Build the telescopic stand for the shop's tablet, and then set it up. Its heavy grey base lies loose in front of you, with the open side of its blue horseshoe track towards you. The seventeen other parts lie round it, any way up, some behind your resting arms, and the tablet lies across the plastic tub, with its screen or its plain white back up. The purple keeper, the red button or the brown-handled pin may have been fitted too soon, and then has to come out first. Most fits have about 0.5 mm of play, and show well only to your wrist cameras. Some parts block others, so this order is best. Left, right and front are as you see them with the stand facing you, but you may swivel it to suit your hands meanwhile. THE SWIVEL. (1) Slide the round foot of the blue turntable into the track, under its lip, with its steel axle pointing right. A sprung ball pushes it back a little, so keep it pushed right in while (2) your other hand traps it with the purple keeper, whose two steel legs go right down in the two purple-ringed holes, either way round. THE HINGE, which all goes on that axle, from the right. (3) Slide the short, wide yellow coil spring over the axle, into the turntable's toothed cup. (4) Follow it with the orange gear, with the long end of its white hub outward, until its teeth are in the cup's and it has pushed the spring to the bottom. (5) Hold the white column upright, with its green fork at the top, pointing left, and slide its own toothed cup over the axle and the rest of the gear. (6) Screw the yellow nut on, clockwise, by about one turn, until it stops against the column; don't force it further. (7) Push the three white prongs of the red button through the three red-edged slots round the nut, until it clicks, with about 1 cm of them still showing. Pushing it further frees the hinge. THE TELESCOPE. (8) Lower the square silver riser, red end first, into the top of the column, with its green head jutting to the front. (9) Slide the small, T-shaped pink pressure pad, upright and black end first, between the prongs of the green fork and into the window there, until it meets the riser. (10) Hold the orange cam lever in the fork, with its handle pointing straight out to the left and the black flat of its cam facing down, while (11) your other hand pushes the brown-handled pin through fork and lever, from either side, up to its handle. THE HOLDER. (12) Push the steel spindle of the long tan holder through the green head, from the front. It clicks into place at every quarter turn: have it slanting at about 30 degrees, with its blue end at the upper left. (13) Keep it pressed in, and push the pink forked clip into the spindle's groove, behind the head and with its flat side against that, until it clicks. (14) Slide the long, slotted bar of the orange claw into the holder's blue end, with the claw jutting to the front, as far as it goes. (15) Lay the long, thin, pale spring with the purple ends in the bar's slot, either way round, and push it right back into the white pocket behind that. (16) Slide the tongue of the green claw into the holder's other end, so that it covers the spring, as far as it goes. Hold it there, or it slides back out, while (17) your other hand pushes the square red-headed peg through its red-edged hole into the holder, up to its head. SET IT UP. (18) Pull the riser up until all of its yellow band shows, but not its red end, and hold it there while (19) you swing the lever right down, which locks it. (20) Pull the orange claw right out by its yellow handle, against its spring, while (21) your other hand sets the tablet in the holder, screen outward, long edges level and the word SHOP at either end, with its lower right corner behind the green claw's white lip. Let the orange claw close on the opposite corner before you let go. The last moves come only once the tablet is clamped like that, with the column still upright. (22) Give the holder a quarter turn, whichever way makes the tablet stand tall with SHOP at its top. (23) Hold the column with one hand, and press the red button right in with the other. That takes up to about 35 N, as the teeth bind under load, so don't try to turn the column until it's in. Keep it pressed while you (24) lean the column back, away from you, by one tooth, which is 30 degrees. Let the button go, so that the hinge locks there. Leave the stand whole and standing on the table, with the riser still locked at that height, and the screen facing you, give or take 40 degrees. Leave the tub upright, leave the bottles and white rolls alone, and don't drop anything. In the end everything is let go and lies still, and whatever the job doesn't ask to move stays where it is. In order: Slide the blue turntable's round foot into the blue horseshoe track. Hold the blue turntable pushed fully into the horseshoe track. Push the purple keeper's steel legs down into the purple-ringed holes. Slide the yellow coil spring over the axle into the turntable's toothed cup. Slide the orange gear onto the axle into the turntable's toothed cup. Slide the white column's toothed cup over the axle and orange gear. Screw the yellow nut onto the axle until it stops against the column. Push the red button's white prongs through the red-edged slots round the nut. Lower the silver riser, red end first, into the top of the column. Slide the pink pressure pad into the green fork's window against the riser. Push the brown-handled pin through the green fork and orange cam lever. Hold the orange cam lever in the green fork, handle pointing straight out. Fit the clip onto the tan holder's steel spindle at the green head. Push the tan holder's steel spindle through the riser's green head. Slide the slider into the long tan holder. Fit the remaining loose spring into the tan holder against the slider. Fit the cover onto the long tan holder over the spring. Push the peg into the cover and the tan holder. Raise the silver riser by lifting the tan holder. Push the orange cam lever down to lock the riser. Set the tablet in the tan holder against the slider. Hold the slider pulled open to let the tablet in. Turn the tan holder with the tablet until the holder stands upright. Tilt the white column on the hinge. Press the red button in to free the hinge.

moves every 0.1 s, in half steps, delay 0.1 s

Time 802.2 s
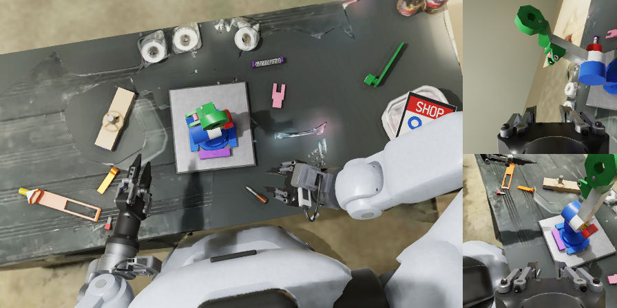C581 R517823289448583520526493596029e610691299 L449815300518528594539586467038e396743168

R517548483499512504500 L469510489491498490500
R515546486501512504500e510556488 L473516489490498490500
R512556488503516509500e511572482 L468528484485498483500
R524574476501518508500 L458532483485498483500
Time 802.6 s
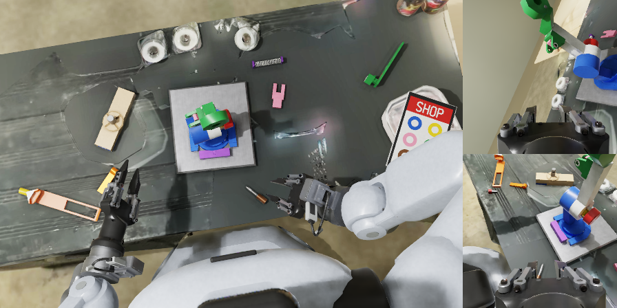C581 R519831286446581525535494594029e611702298 L444818298519533592547579461038e393738168

R514546488501512506500 L471522489491498492500
R513548486501512506500 L473526489489498492500
R510556488503516509500 L470534487484496485500
R520576475501516508500 L460542485482496485500
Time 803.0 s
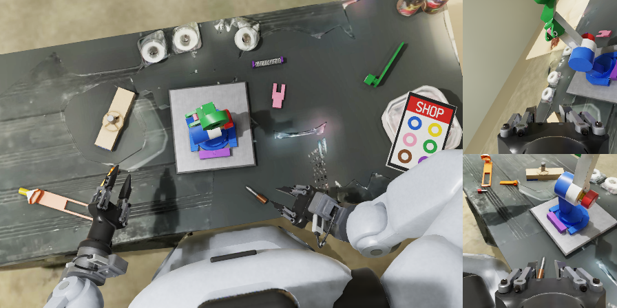C581 R523844282445577532547496588029e611716295 L437824295522540589557569455038e390735168

R511548486501510504500 L475526490490498490500
R512548488501510504500e498552477 L475528490490498490500
R508558489503516509500e496566467 L472540485485498483500
R517572483503518509500 L464546486484496485500
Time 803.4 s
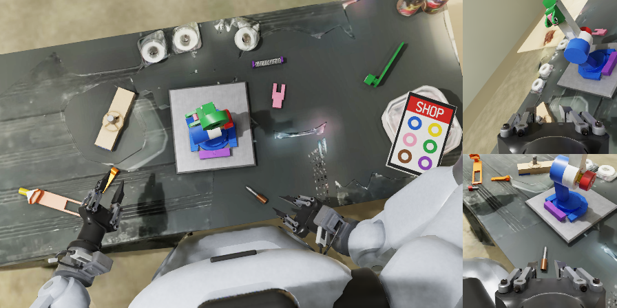C581 R525855280444574539556498583029e609729291 L433831292525546585564558449038e388733170

R501566494501514506500 L459552489483496483500
R491564507501510504500 L460560485479496478500
R486542512503506505500e492540474 L463544492484496485500
R495520503e511518473 L465544492484496485500
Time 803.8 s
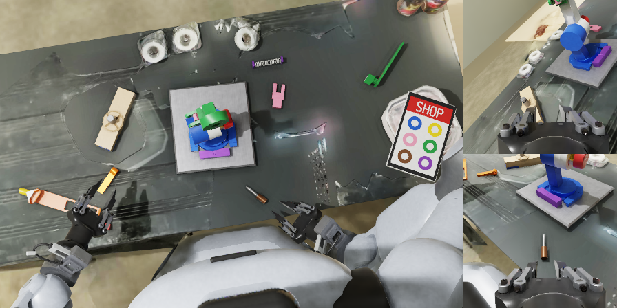C581 R524866279444571544562500579029e606740286 L426841290529553579572542445038e387734172

R504504501 L466554488481496479500
L465544490486496485500
L467548488484496485500
L472556487479496478500
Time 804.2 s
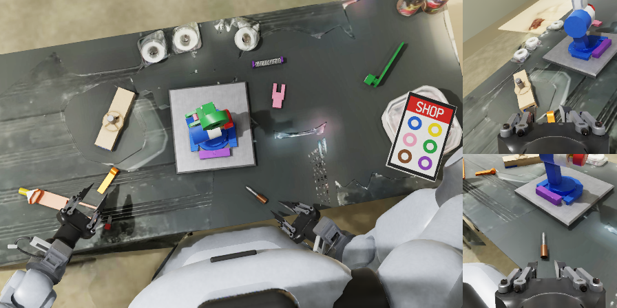C581 R525866279445571544562500578029e608741283 L422850288536558574578525443038e386737175

Re512500488 L469546493484496487500
Re515500484 L472540495488498490500
L481540493488498486500
L475540494488496488500
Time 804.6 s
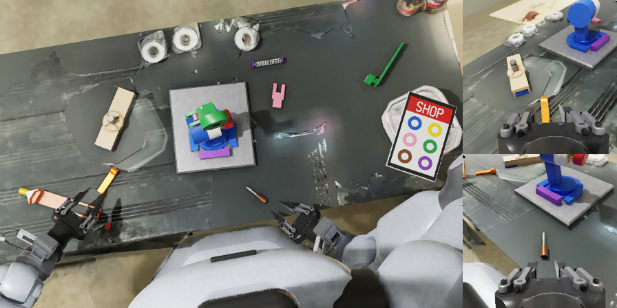C581 R525866279445571544562500578029e609741282 L417859286541561568581510442038e387741179

L483528495491498492500
L489522502495498495500
L497522506
L501520506496498497500
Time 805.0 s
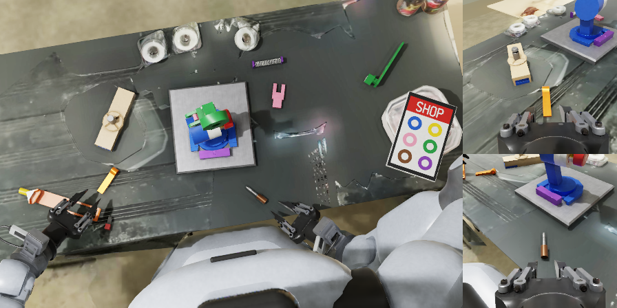C581 R524866279445570544562500578029e610742281 L415864287543562566582504443038e389745181

Re510500488 L501516504
Re513500486 L499514504
L500516502496500497500
L502516502
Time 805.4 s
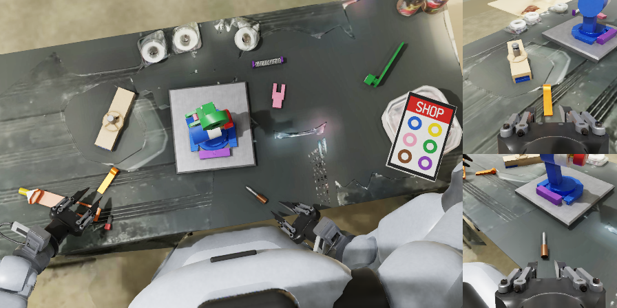C581 R525866279445571544562500578029e611742280 L415866288543562565582502443038e390747183

L497512504
L500508498
L500504498
hold
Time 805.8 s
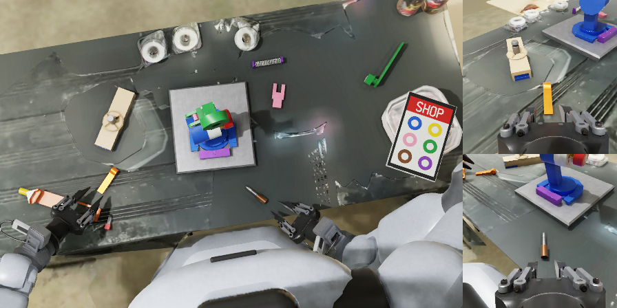C581 R524866279445570544562500578029e611742280 L415867288544562565583501444038e391749184

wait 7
R484512509 L510508514
R475520518 L518516525
R468520521 L522514528
R479518517 L513514520
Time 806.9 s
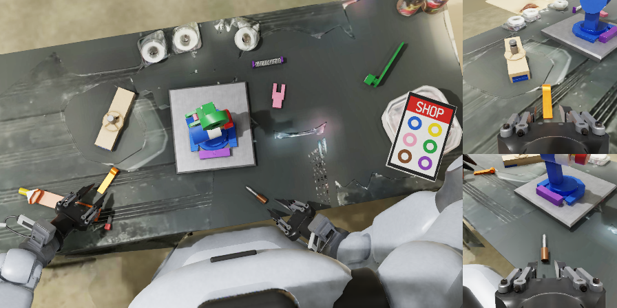C581 R521869282445571544562500578029e608744281 L418870292544562565582501443038e393752186

R482516511 L509514516
R486514508 L508512514
R489510504e499508492 L505508509
R491508505e501508492 L503506509
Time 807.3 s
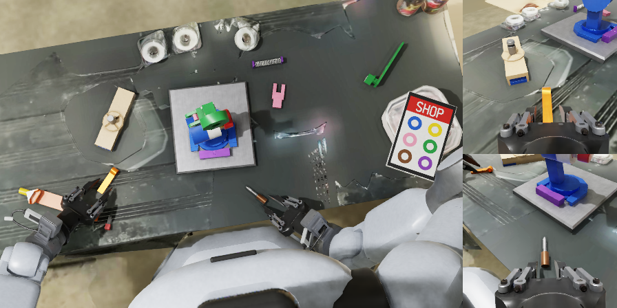C581 R518872284445571544562500578029e605746281 L420872294544562565582501443038e395754189

R491508507 L505508509
R492510509 L507510509
R489510506 L507510509
R491508505 L503506507
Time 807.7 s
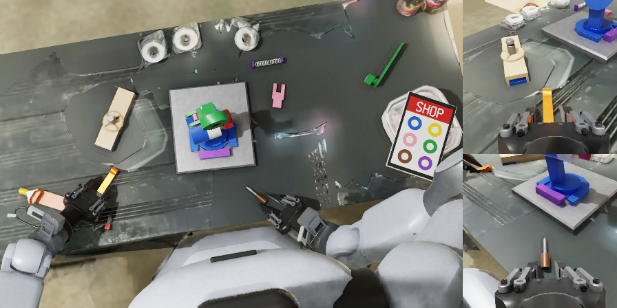C581 R517874285445571544562500578029e605747280 L421874296544562565582501443038e396756190

R494504501498500500471 L501502504500500500462
R496500499498500500471 L500500500500500500462
R496498501500500500482 L500500500500500500474
R496498501500500502487 L500500500500500500486
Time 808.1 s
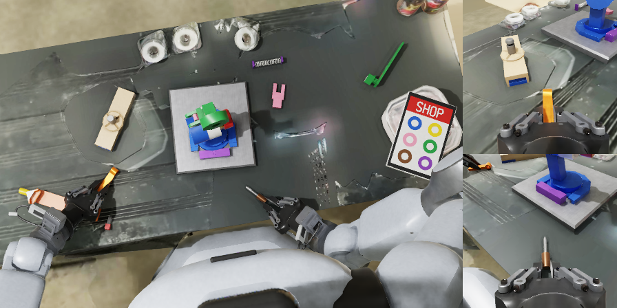C581 R517875285445571544562500578013e604748281 L421874297544562565583501444016e396757191

R498498502500500502487 L500500500500500500486
R498498502500500500487 L500500500500500500486
hold
hold
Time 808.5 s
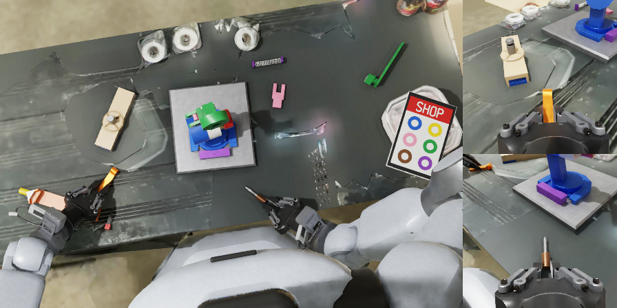C581 R516875285445571543562500579013e604748281 L421874297544562565583501444016e396757191

hold
hold
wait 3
R499472504500504502490 L506472501500504500490
R496444510499510504490 L510444504500508500490
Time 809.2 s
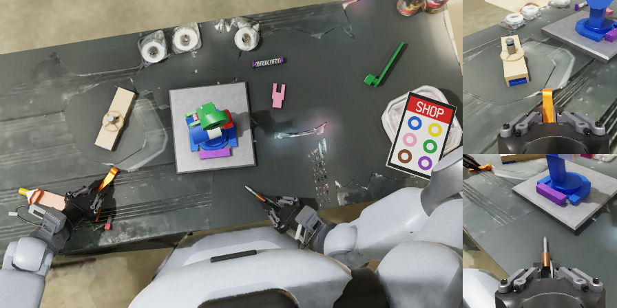C581 R516873285445571544562500578013e605747281 L422874297544563564582501443016e395756191

R490422525497516508490 L527418519500518502490
R481414539496520511490 L544410530500524502490
R478406557498522514490 L558402538502528502490
R476406557496524513490e539464488 L560402539500528502490
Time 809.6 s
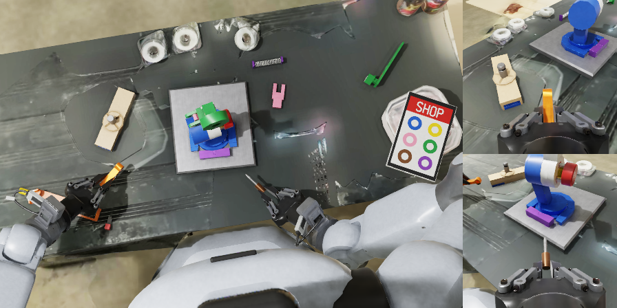C581 R515859291447569549571505570013e611740281 L427860299551565557574500433016e389749190

R473406560493524515490e537466486 L565402537500530502490
R471404560493524515490 L566404540502530502490
R463404552493522515490 L566406540501530504490
R454402545493522515490 L565406537499530504490
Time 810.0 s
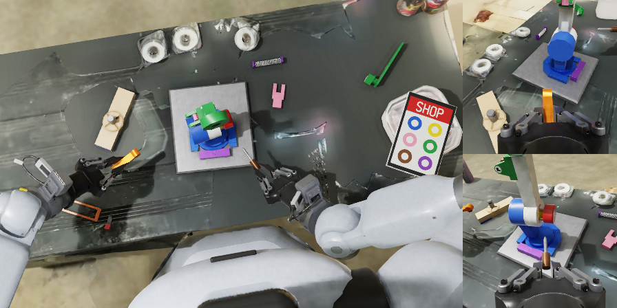C581 R510839304450567555582517554013e616734280 L441840306560568542557500418016e383744197

R439410522493520517490 L566404540500528502490
R426416504491520517490e483522503 L564408539502528502490
R422440481489516514490e471540503 L557424534502524502490
R426458469489512514490 L552440529502518500490
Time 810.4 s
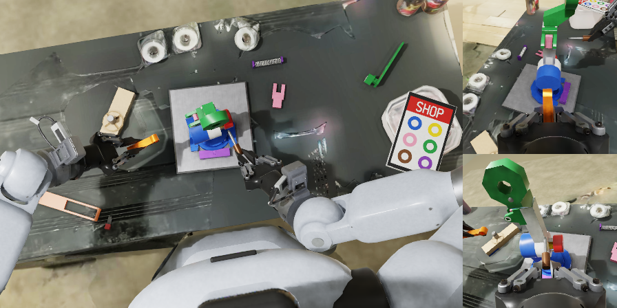C581 R499825307452566558587526542013e615734282 L451825312565569530542500409016e381744206

R443476466492510511490 L543456522500514500490
R449480477494508509490 L539472519500508500490
R454482484495506507490 L536486516
R463486492495504505490 L533494510500504500490
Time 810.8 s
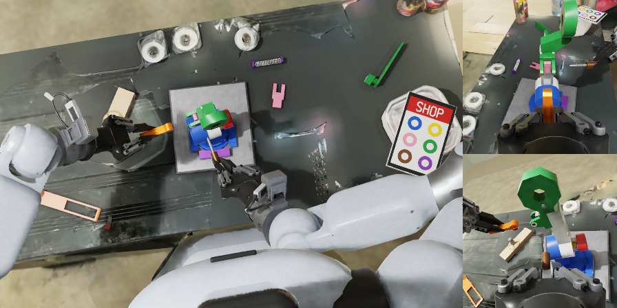C581 R488820302452566558588534534013e608742283 L459818316567570525535500406016e382746213

R473488493497502506490 L525496508
R485494506 L511496506
R490498512
R491500517500502502490
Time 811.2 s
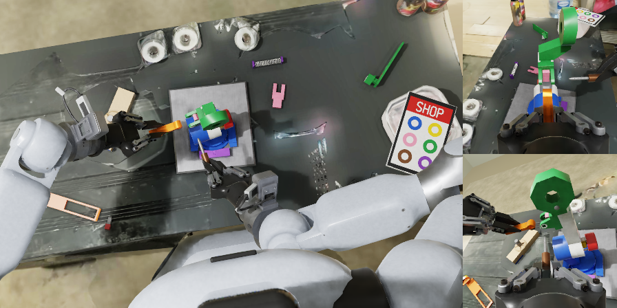C581 R484818302451566557587537532013e605744284 L463818318568570524534500406016e383748215

R491498519
R491498517
R491498517
R494500513
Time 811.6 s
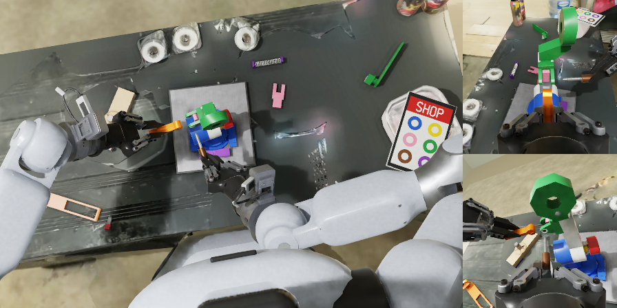C581 R482818305451566558587538531013e604744285 L463818318568570524534500406016e383748215

R496498510e501506494
R497498504e503506492
hold
hold
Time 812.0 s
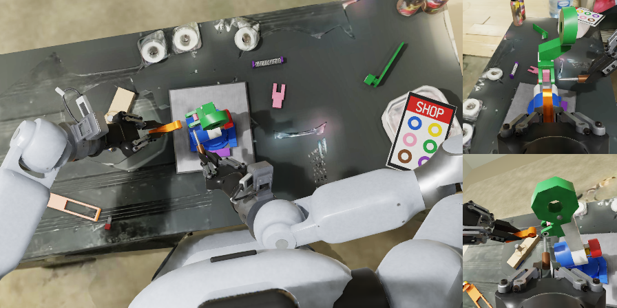C581 R482818306451565558587538531014e604745284 L463818318567570524534500406016e383748215

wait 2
L508498503
L513498504
L515498507
L515496507500498500490
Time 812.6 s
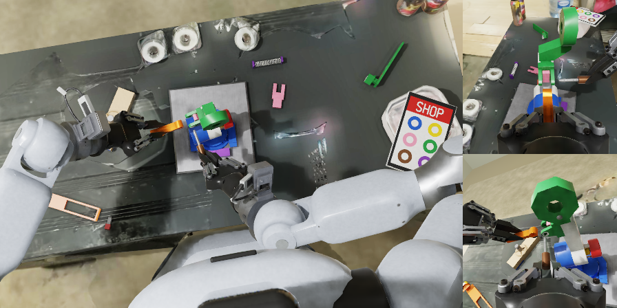C581 R482817306451565558587538531014e604745284 L465818318567570524534500406016e384748216

L511498506
L512498502
L510498504
L511498504
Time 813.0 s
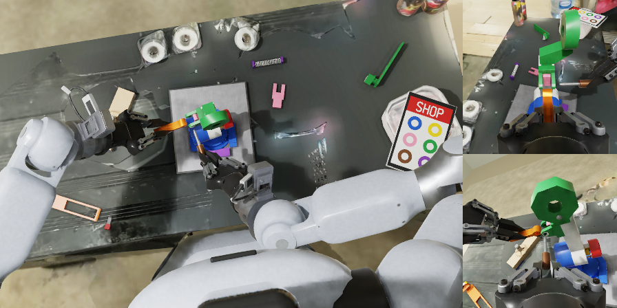C581 R482817306451565558587538531014e604745284 L466818319567570524535499406016e385749216

L515498507
L517498507
L517498507
L515498507
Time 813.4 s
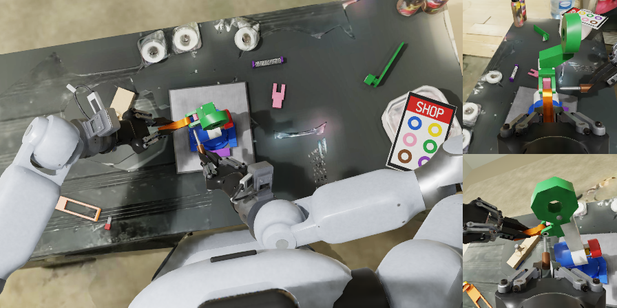C581 R482818306451565558587538531014e604745284 L469818319567570524535499406016e386750217

L510498504
L504498503
hold
hold
